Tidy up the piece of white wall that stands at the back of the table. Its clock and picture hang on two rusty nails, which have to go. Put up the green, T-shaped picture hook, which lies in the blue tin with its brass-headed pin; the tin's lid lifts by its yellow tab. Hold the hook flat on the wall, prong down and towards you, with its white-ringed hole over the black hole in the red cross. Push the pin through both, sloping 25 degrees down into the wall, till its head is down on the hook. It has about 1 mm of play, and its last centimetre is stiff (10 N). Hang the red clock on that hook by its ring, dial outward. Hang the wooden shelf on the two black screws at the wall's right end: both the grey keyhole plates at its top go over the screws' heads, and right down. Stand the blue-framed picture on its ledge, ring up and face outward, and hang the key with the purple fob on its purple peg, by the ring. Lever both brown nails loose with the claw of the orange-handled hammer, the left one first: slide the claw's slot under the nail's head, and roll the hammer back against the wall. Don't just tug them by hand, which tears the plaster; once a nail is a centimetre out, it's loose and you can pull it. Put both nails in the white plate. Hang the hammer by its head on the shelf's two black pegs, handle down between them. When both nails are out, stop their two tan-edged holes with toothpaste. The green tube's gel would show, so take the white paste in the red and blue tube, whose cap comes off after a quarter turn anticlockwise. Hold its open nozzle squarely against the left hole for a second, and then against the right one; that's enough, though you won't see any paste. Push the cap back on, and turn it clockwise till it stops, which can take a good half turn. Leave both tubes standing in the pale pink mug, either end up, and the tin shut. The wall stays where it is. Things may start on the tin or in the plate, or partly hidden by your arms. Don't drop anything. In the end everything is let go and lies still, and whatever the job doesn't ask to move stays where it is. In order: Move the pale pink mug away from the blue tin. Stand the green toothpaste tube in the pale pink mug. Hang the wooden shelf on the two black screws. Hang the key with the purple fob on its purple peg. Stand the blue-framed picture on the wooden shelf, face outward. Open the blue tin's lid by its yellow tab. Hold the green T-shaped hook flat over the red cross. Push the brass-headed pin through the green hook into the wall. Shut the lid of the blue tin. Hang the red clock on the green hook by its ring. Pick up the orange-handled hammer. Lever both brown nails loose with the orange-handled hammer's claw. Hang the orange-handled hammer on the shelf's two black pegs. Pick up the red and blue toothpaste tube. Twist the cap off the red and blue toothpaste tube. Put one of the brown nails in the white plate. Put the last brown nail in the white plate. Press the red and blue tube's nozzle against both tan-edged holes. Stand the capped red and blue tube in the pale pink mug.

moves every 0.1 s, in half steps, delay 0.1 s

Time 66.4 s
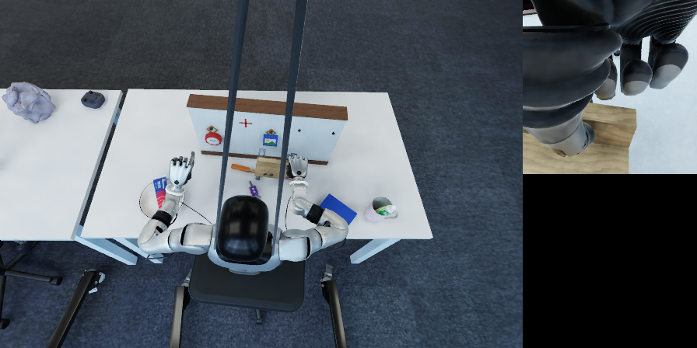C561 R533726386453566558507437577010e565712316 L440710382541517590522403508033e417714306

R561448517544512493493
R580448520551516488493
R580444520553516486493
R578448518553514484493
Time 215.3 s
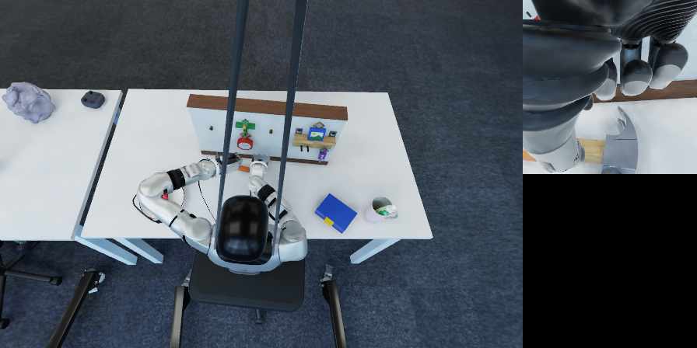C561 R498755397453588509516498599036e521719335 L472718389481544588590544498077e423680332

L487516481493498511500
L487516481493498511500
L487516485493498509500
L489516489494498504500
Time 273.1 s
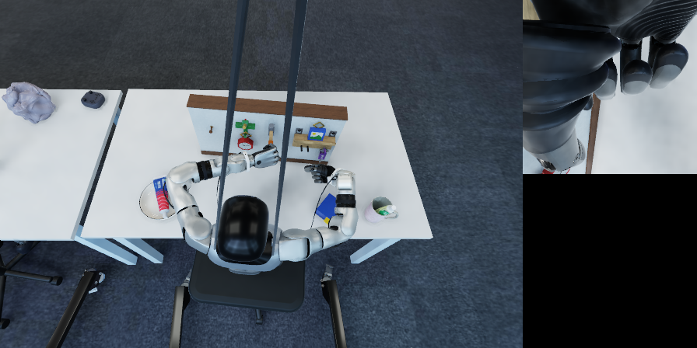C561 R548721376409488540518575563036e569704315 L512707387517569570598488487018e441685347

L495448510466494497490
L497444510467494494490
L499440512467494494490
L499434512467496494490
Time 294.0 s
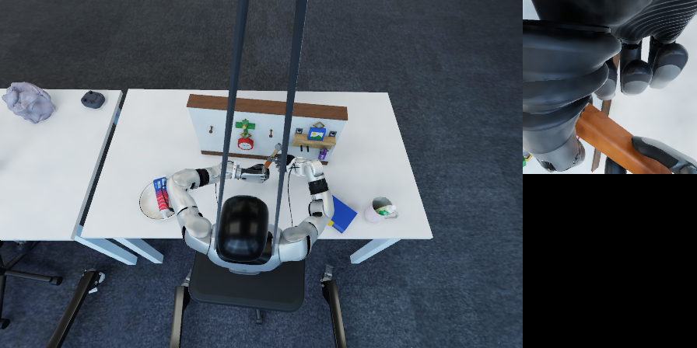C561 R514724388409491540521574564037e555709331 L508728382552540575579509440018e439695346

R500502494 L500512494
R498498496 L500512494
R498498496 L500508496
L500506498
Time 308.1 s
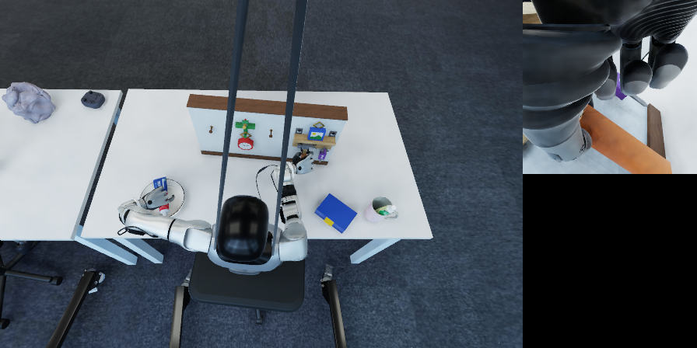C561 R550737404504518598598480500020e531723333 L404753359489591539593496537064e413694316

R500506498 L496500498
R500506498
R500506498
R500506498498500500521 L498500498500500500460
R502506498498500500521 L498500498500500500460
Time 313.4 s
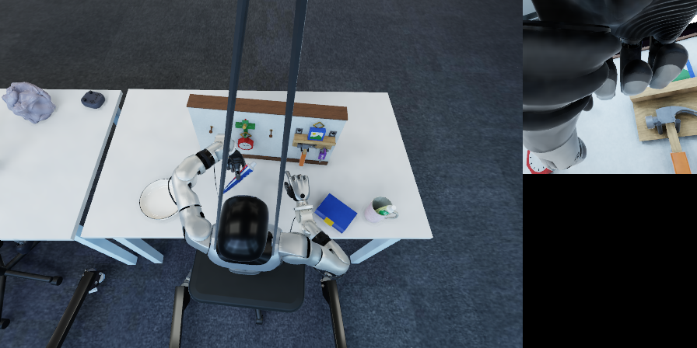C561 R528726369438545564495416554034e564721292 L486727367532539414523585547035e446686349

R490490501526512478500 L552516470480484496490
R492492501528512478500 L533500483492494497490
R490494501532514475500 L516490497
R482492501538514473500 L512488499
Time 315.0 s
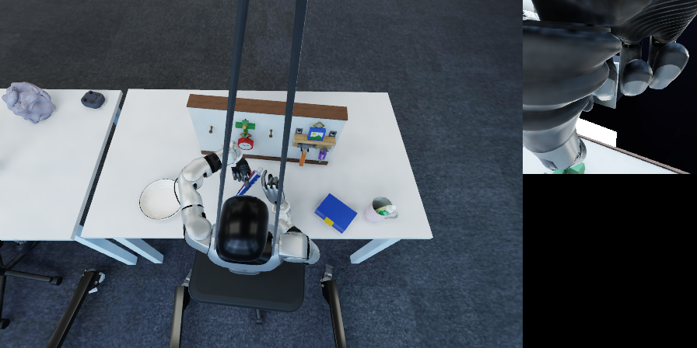C561 R511720370459503591457411484034e545735303 L491731364541531414519589541035e449689350

R498502506513506491500 L510486499504506496490
R502502504506506496500 L512486499504506496490
R506502504 L512488499504506498490
R506502504 L512488499504506498490
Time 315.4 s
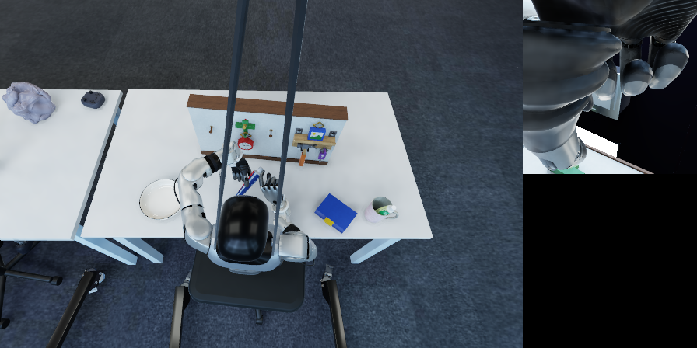C561 R510720370459498591453414478034e543736305 L491731364541531414519589541035e449689350

R506502504 L510488497504506498490
R508502503 L510486499504504498490
R508502503 L510488499504504498490
R506502504 L510488499504504496490
R506502504 L510486499504506496490
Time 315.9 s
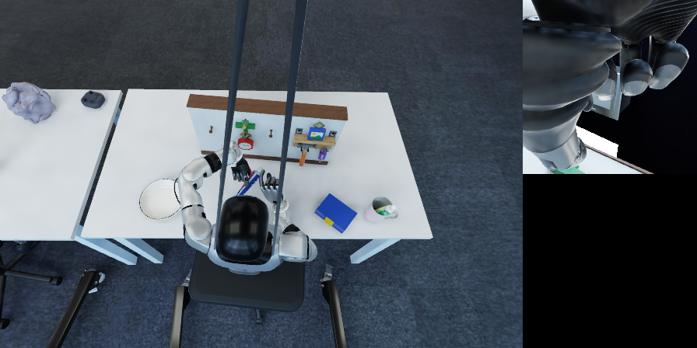C561 R510720370459498591453414478034e543736305 L491731364541531414518589541035e449689350

R506502504 L510486499504506496490
R508502503 L512486499504506496490
R508502503 L512488497504506498490
R506502502 L512488497504506498490
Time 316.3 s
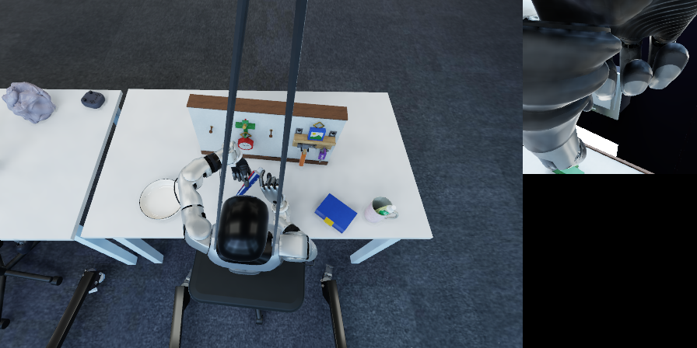C561 R510720370460498592453415478034e543736305 L491731364541531414519589541035e449689350

R504502502 L512488499504506498490
R504502502 L512488499504506496490
R506502502 L512488499504506496490
R506502502 L510486499504506498490
R504502502 L510486499504506498490
R504502502 L510488499504506498490
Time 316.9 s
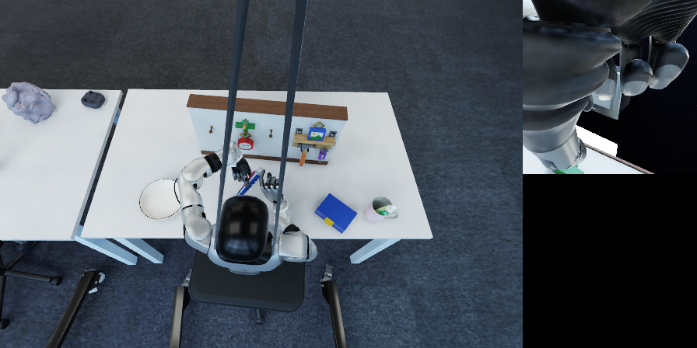C561 R510720370460498592453415478034e543736305 L491731363540530414519590540035e449689350

R504502502 L510488499504506498490
R504502502 L510488499504506498490
R504502502 L510488499504506498490
R504502500 L510488501506506498490
L510488499506506498490
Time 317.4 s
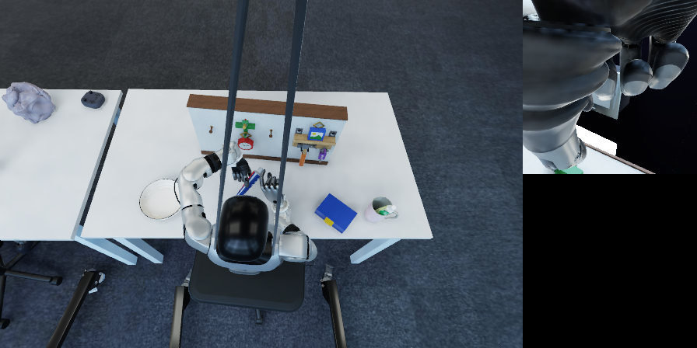C561 R510720371461498592453414478034e543736305 L492731363540530414519590540035e449689350

L508490501504504498490
L508490501
L508490501
L508490501
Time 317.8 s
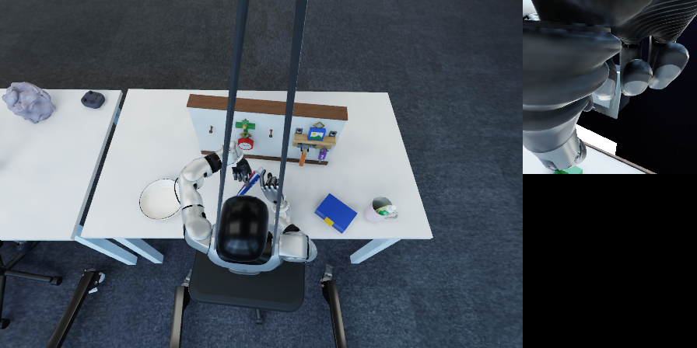C561 R511721371461499592453414479034e543736305 L492730363540530413519589540035e449689350

L508490501
L508490501
L506490502504504498490
L506490500504504498490
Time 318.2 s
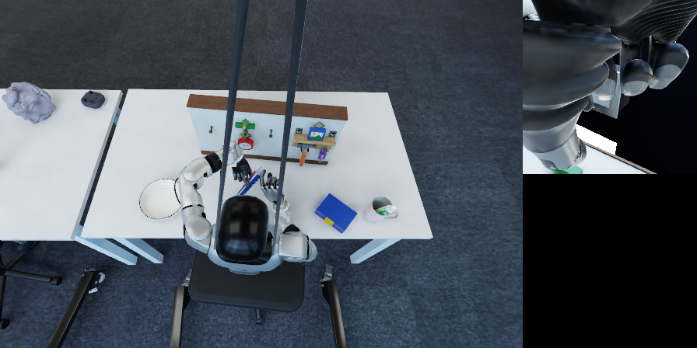C561 R511721371461499592453414479034e543736305 L492730363540530413520589540035e449689350

L506492500
L504494500
L504494502
L504494502
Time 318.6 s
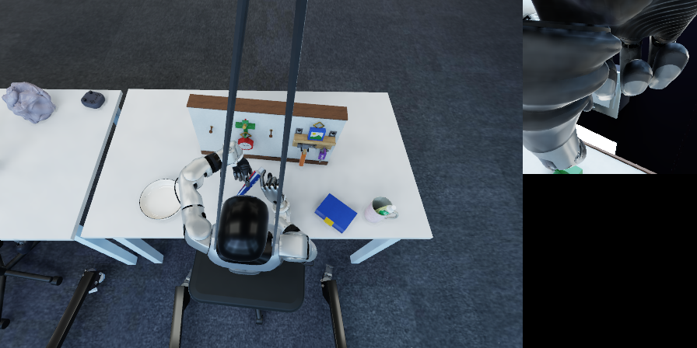C561 R511721371461499592453414479034e543736305 L492730363540530413520589540035e450689350

R489500509502498500500 L504494502
R481500513 L504494500
R477502518 L504494500
R483504513500498500500 L504494500
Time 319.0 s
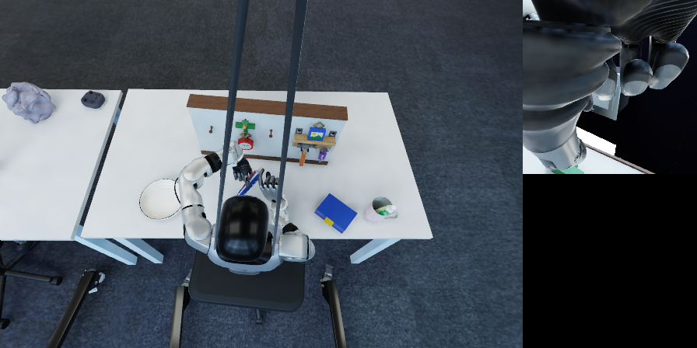C561 R508720372461497592454414478034e541736307 L492730363540530413520589540035e450689350

R483502511 L504494500
R485502511 L504494502
R485502511 L504496500
R483502511 L502496502
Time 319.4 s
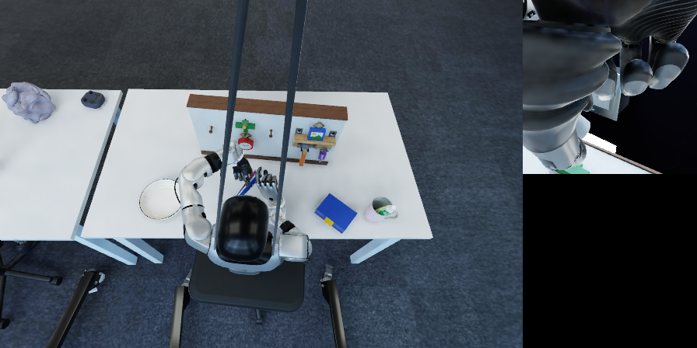C561 R506721374460497592454414477034e539736309 L492730363540531413520589541035e450688350

R485502509 L502496500
R490502505 L502496500
R494502502 L504496500
R496500500 L502496500
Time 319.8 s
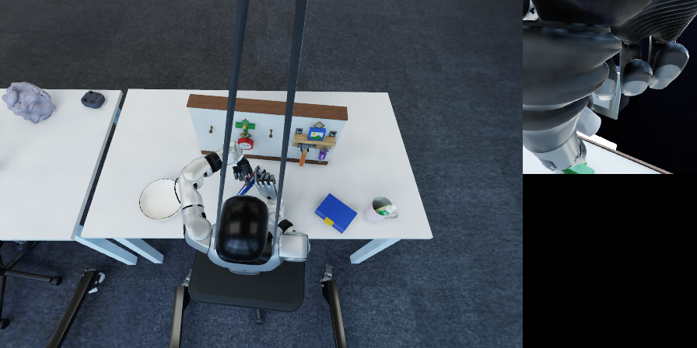C561 R505721375460497592454414477034e537736310 L492730363539531413520589541035e450688350

R496500500 L502496502
R496498500
R496498500
R496498500
R496498500
R496498500
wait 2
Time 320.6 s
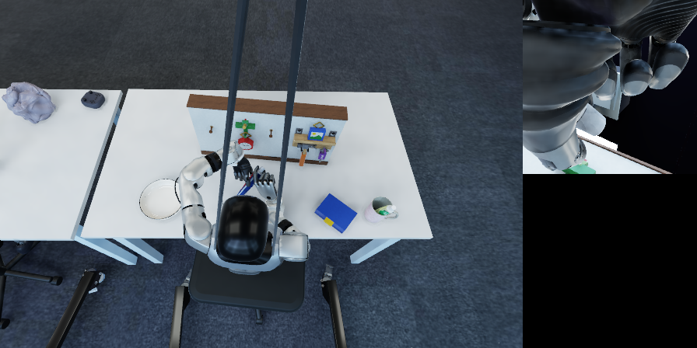C561 R504721375460497592454414477034e538736310 L493729363539531413521589541035e450688350

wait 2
R504494500
R510490499
R508490497
R502494498
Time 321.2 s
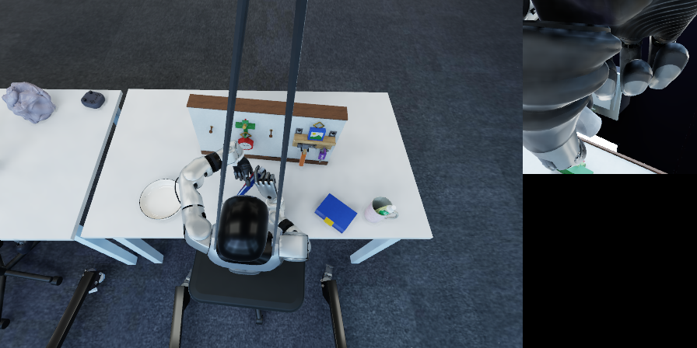C561 R505720375460497592453415477034e538736310 L493729363539531413521589541035e450688350

hold
hold
hold
hold
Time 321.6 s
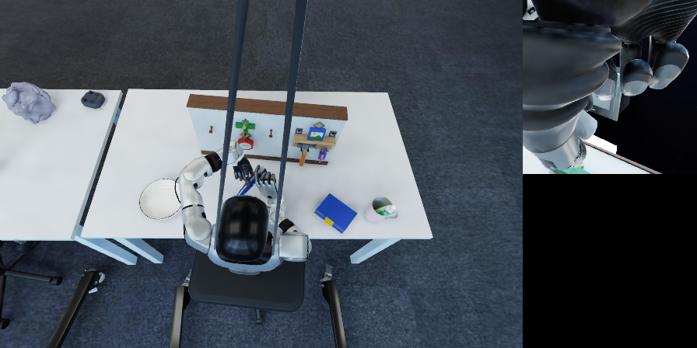C561 R505719375460497592454415477034e539736310 L493729363539531413521589541035e450688350

R500502500500498500464
R500502500500498500464
R500500498502498500487
R500500498502498500487
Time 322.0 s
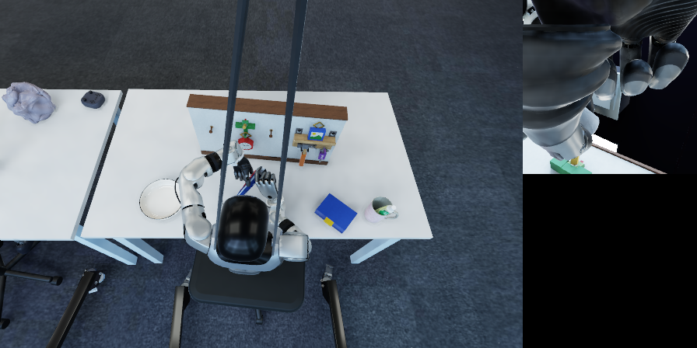C561 R505719375460497591454414477016e539736310 L493729363539531413521589541035e450688350

R500500498502500500487
hold
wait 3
L500502500500500500527
L500502500500500500527
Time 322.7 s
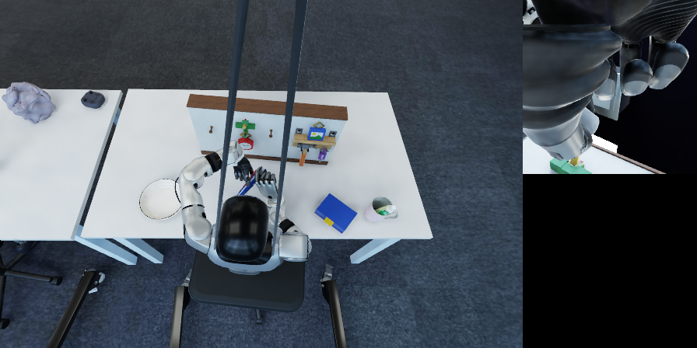C561 R505719375460497591454414477016e539736310 L493729363538531413521589541035e450688350

L500500500500500500521
L500500498500500500505
hold
hold
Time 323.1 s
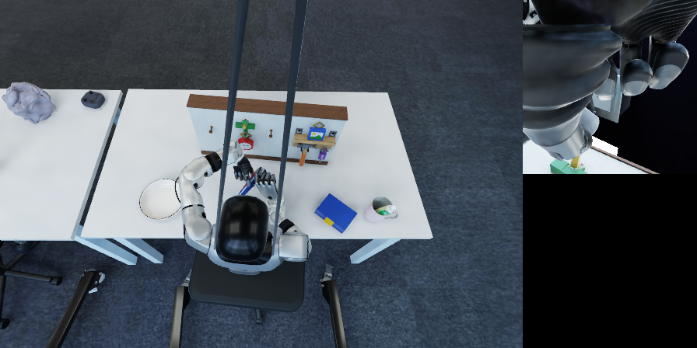C561 R505720375459496591453415476016e539736310 L493729364539532414521588542055e450688350

hold
hold
hold
L481492517
L463482535502502500500
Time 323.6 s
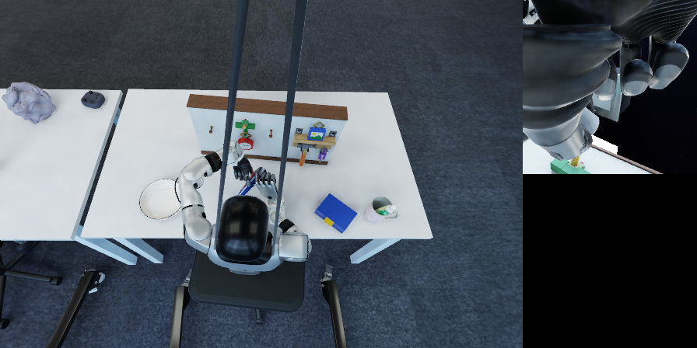C561 R505720375459497591454415476016e540736310 L492729364539531413522589541055e449688350

R505498510486490503490 L449482538512510501500
R508494519472482504490 L446486530520516504500
R508492521464474507490 L449492514527524506500
R502492520463472509490 L454496505533530506500
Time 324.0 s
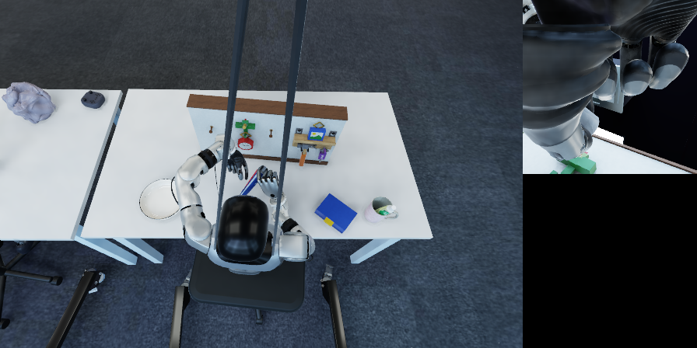C561 R507720377453508588456412485016e544734310 L484725370534539414524584548055e445686349

R503498518461472509490 L458498503535532505500
R505500516461472509490 L464498503537534505500
R509502511463474509490 L466496505537532505500
R509502509463474509490 L464496505537532507500
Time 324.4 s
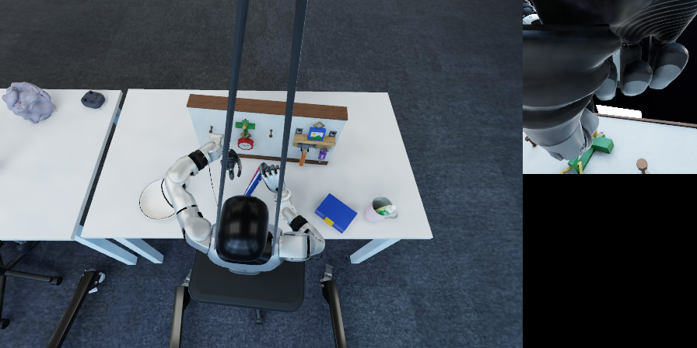C561 R508721380442524577460408499016e550731311 L477725370520555419530575559055e439683346

R509504507463474509490 L466498507537532507500
R508506505463474509490 L469498508537534505500
R510510503463474511490 L471498510535534505500
R510512501463476509490 L471496512535534505500
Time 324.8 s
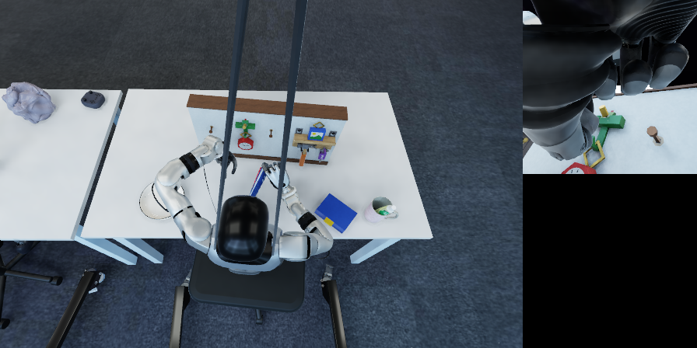C561 R509724381428540558463409517016e557726312 L470723372503574433541561568055e433681342

R512518499463476509490 L471498512537532505500
R514522497461476509490 L471498514537532505500
R516524495461476509490 L473498514535532505500
R515526491461476509490 L475500514535532505500
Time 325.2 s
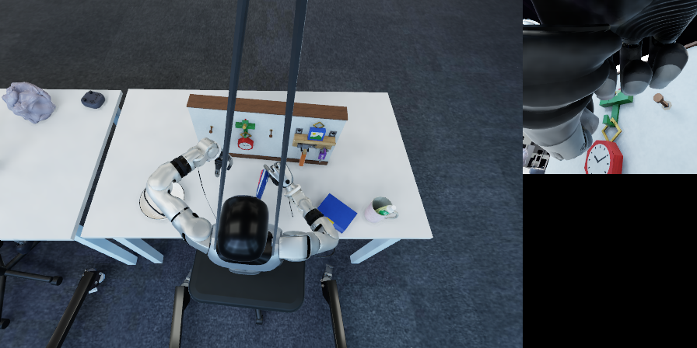C561 R510729380420548536463413533016e560722313 L465722375491587451552546571055e428680338

R513532487461476509490 L475500516535532505500
R515534485463478509490 L477498516535532505500
R513520491476486506490 L479498518535532505500
R512504497488494503490 L479498520535532505500
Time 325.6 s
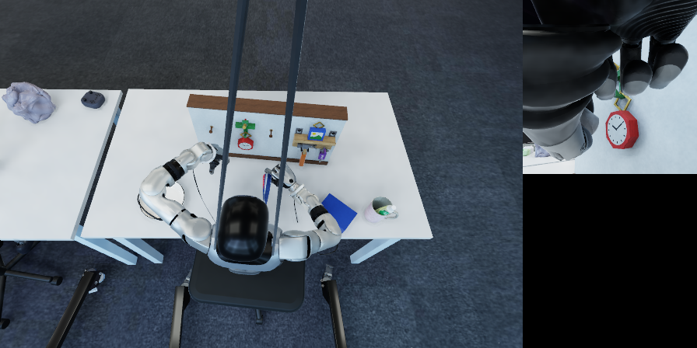C561 R511736377415550514461421546016e561719315 L461721378482594473564533570055e424679334

R510494503 L482498521535532505500
R510490505 L484498521537532505500
R511488507 L484498521537532505500
R509488507 L484498523535532507500
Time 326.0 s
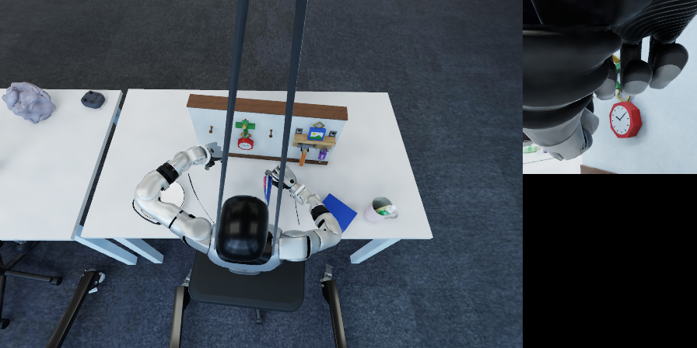C561 R511736377414550511460422548016e561719315 L457720382477597498576519563055e421679330

R509488507e500504498 L486498525535532507500
R509488507 L484498527535530505500
R511486507504504502490 L484498529535530505500
R511488507 L486498531535530505500
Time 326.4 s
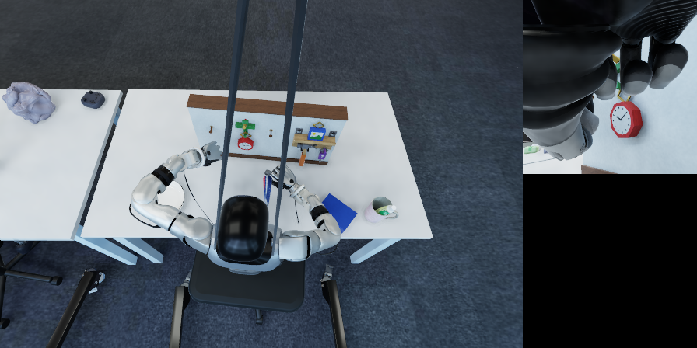C561 R511736377414550511460422548016e561720314 L455719386477595523586509550055e420680327

R509490507 L486498531535530505500
R509488507 L484498531535528505500
R508488505 L486496533537528505500
R509488507 L489494537537528505500
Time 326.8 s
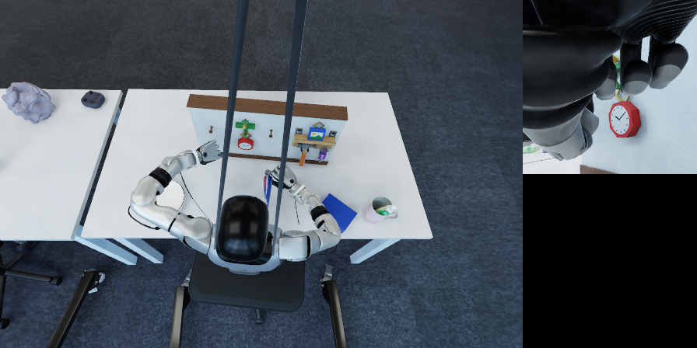C561 R511736377414550512461422548016e561720314 L454719391481587546594502535056e419681327

R509488507 L489496539537528505500
R509488507 L491498539537528505500
R509488507 L491498539537526505500
R509488507 L493496539537526505500
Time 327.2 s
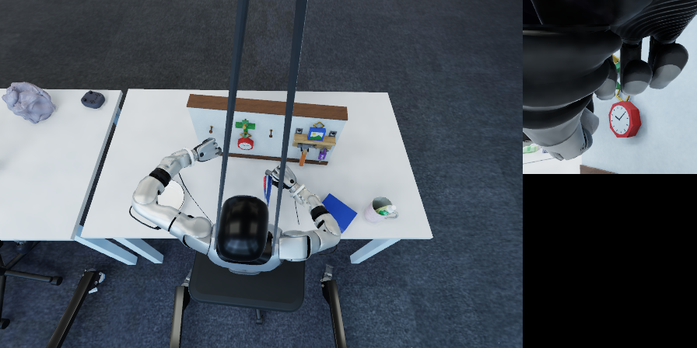C561 R511736377414550512461422548016e561720314 L454717398490574566598497518056e420684329

R508490505 L495496538535526505500
R506490506 L495498537531524506500
R506490504 L492498531524518504500
R506490504 L492500525518512505500
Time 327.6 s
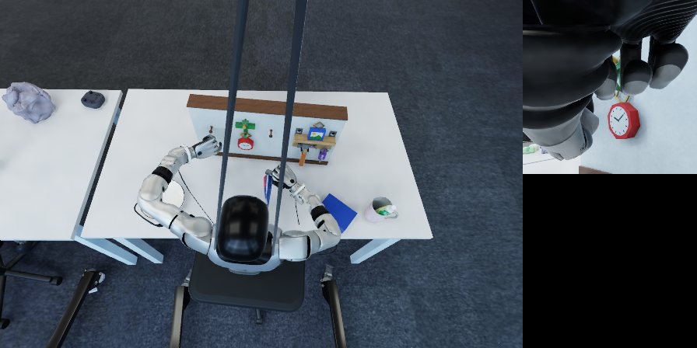C561 R512736377414550512461421548016e561720314 L454716404500560580600497502056e421687332

R506490506 L493502519514508503500
R506490504 L495504516512508503500
R506492504 L495504516512508501500
R506492504 L495504518512508503500
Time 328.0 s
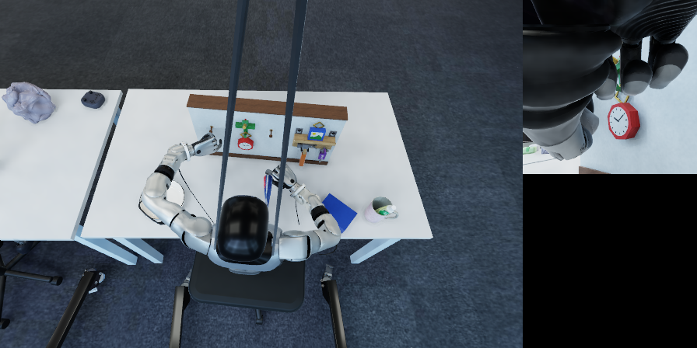C561 R512736377414550512461421548016e561720314 L454716407505553584600498495056e424689335

R506492504 L495504514510506501500
R506492504 L493504509506504502500
R506490504 L492504503
R504492504 L494504500
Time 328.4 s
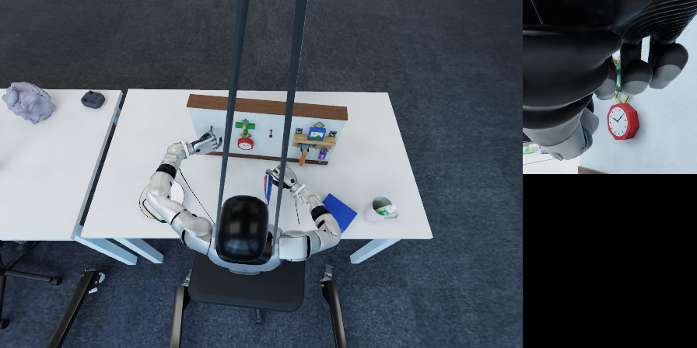C561 R512736377414550513461421548016e561720314 L454715409508549587600499491056e425691337

R502494502 L496506500
R502494502 L496506500
R502494502 L496506500
R502496502 L498506500
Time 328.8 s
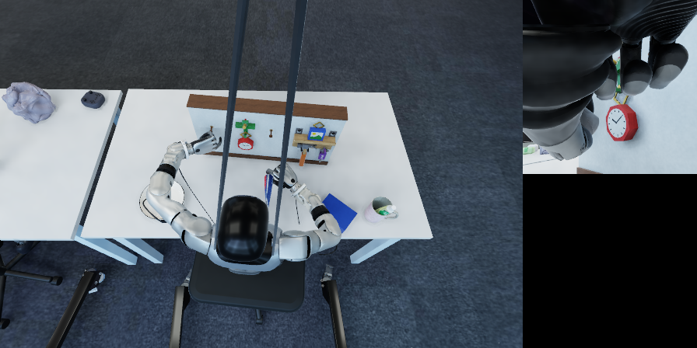C561 R512735377414550513461421548016e561719314 L454715409508549587600499491056e425691337

R502496502 L498506500
R502496502 L498506500
R502496502 L498506500
R502496502 L496506500
R502496502 L496506500
R502496502 L498504500
R502496502
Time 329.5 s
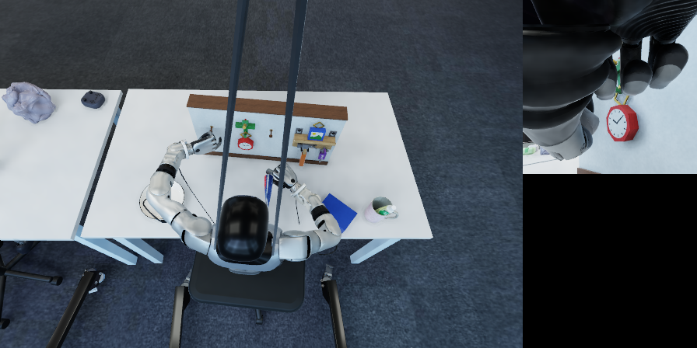C561 R512735377414550513461421548016e561719314 L454716409508549587600499492056e425691337

R502496502
R502496502
R502496502
hold
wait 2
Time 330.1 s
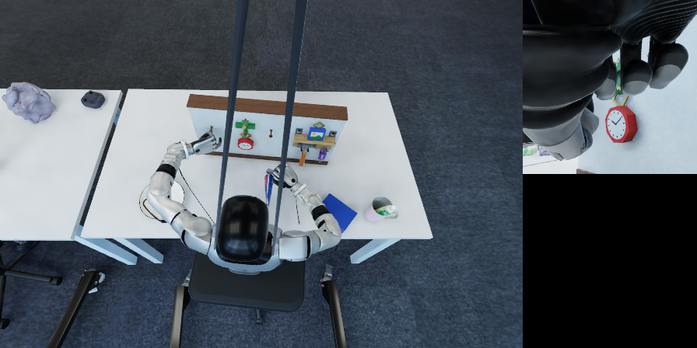C561 R513735377414549513462421547016e561719314 L454716409508549587600499492056e426691337

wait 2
L501496508500500500483
L501492516500500500483
L499490518500498500491
L495488516
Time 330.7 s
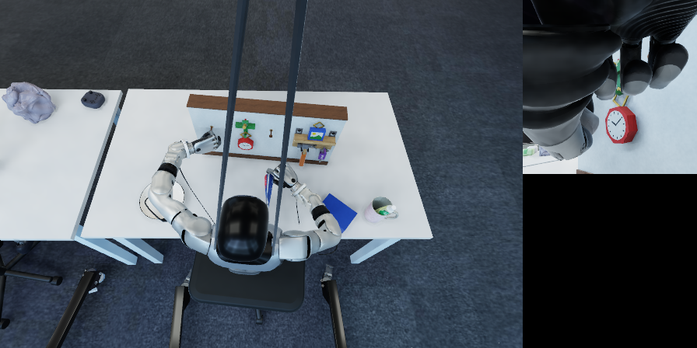C561 R513735377414549513462421547016e561719314 L455716411508549587600499491042e427692339

L495488514
L497488516
L497488516
L497488516
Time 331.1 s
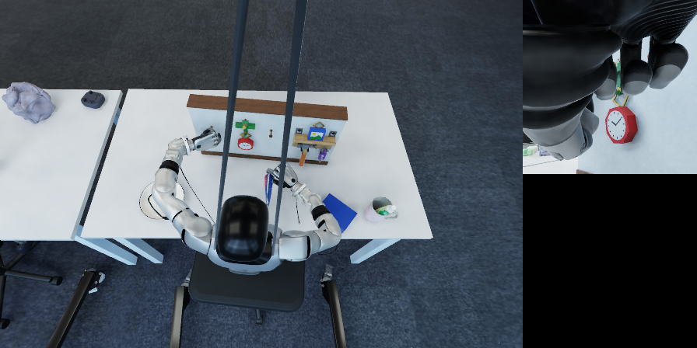C561 R513735377414549513462421547016e561719314 L455715413508549587600499492042e429692341

L497490510
L496494506
L496494502
L496494502
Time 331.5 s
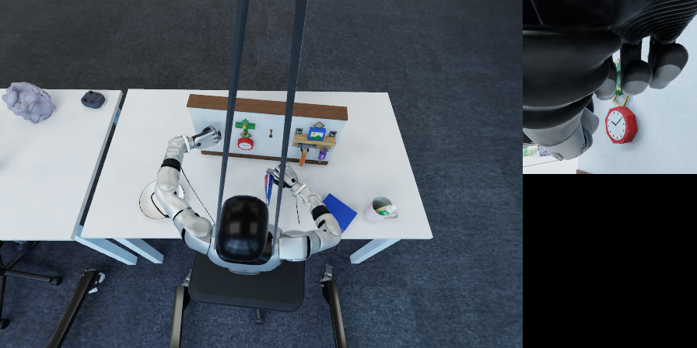C561 R513735377414549513462421547016e561719314 L455714415507549587600499492042e431692342

L498494500
L498494500
L500494500
L498494502
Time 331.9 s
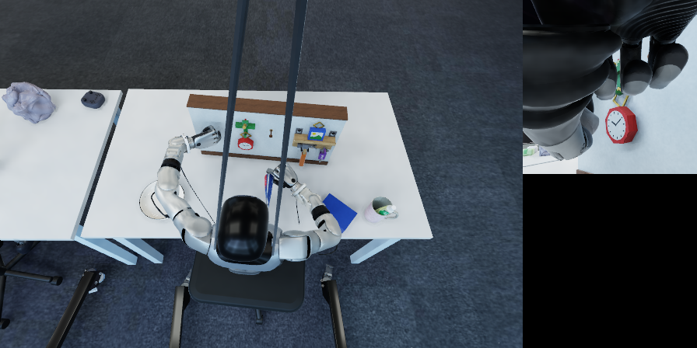C561 R513735377414549513462421547016e561719314 L455714415508550587600499492042e431692342

L498494502
L496494502
L498496500
L498494500
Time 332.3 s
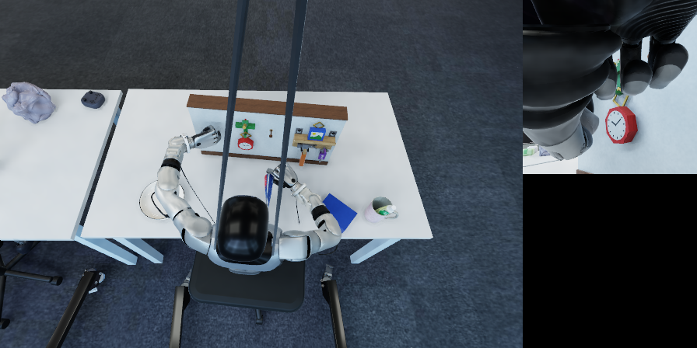C561 R513735377414549513462421547016e561719314 L455714415507550587600499492042e431692342

L500494500
L498494500
L498494502
L496494502
L496494502
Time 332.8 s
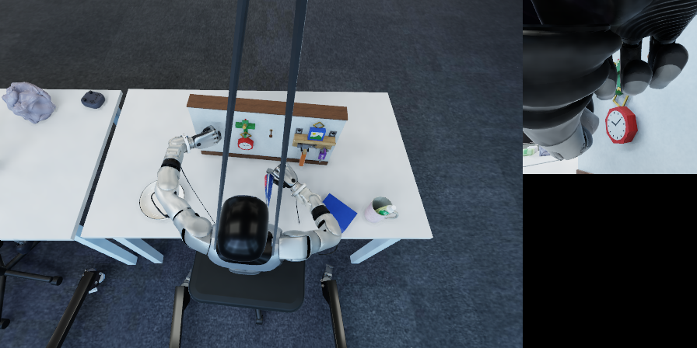C561 R513735377414549513462421547016e561719314 L454714415507549587600499492042e431692342

L500496500
L500496500
L500496500
L496494502
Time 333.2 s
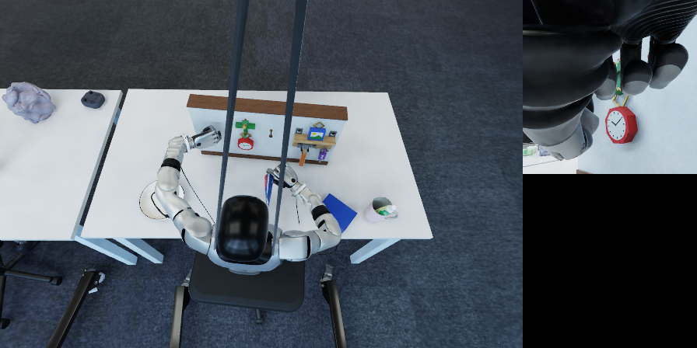C561 R513735377414549513462421547016e561719314 L455714415508550586600499492042e431692342

L496494502
L496496502
hold
hold
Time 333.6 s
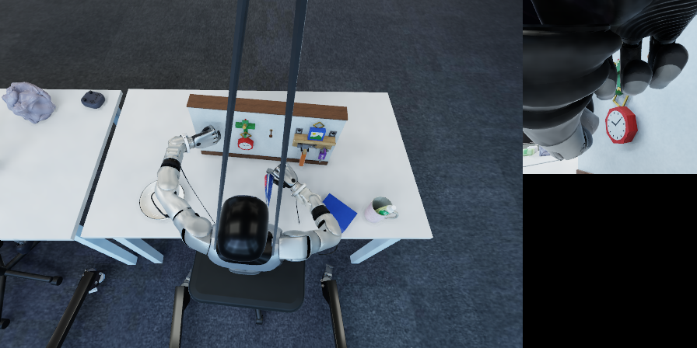C561 R513735377414549513462421547016e561719314 L454714415507549587600499492042e431692342

hold
L500496500500500500460
L500496500500500500460
L500498500500500500487
L500498500500500500490
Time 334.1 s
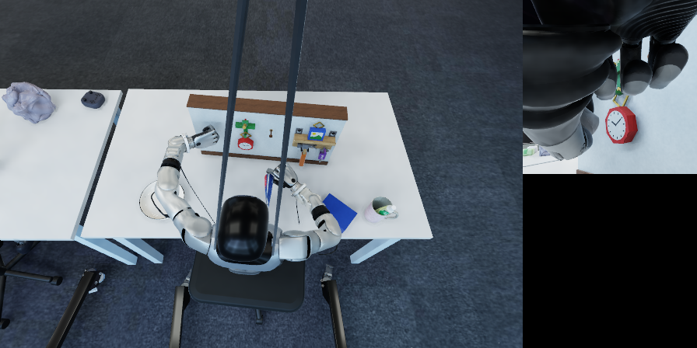C561 R513735377414549513462421547016e561719314 L454714415507550587600499492012e430691341

L500498500500500500491
L500498500500500500491
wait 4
L499498488
L498498476
L498498468
L500498468
